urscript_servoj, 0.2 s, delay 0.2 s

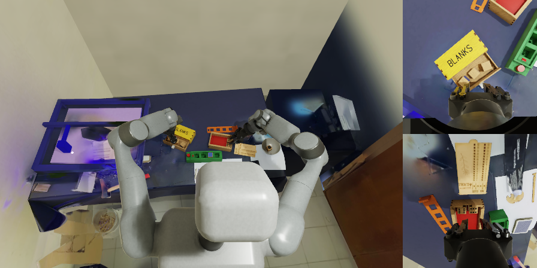R joints 28 56 -100 56 -116 6 49, 598 -151 79, 6 50 -86, -98 18 4, 34. L joints -41 -75 122 -63 -86 34 28, 604 201 81, 12 1 -99, -88 -47 -11, 38. Camera -87 24 1347, 50 0 -86, -1 -100 -1
servoj([0.4852, 0.9773, -1.7414, 0.9843, -2.0162, 0.1037, 0.8514]) # right
rq_move(158) # right
servoj([-0.7072, -1.3132, 2.1301, -1.0940, -1.4928, 0.5928, 0.4800]) # left
rq_move(146) # left

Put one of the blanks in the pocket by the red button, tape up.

rq_move(161) # right
servoj([-0.6531, -1.5626, 2.3246, -0.8582, -1.1410, 0.3833, 0.8491]) # left
rq_move(143) # left
